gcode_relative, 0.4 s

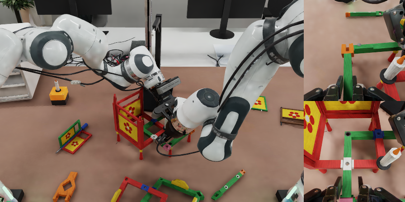R 249 -51 77, 37 36 -86, 70 -72 1, 30. L 380 -115 73, -50 -50 -71, -67 74 -4, 17. Camera -502 0 817, 81 -1 -59, 0 -100 1

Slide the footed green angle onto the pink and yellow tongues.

T1 G91 G1 X-2.7 Y0.6 Z0.2 A0.1 B0.4 C0.2 S18.5
T2 G91 G1 X0.0 Y0.1 Z0.2 A0.0 B0.0 C0.0 S17.6
